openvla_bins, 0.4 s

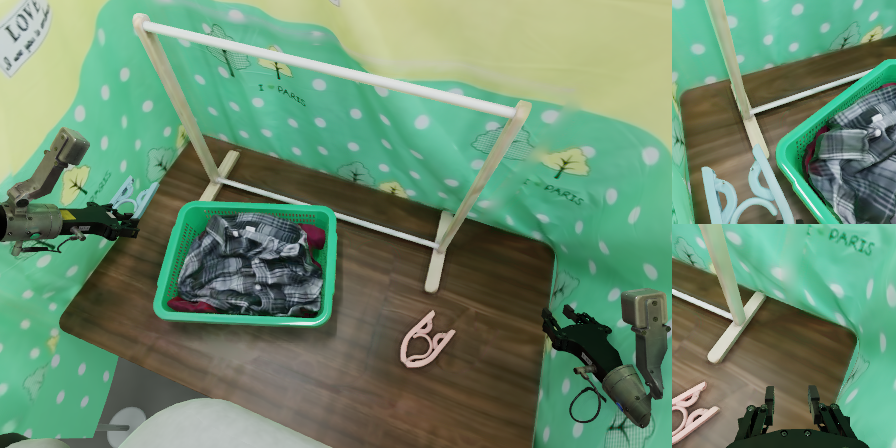R 383 157 657, -10 -43 89, 99 -12 6, 32. L -399 -7 739, 42 -2 91, 76 56 -33, 12. Camera 844, 0 -48 -88

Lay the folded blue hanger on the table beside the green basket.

128 128 128 128 128 128 118 118 152 163 128 128 128 0
